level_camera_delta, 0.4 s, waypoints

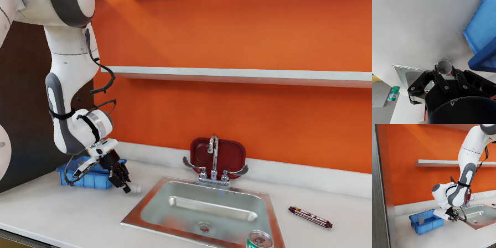R -212 388 717, 55 84 3, -7 1 100, 44. Camera 414, 1 16 99, 100 -5 0

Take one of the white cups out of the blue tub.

R500501501500500500520
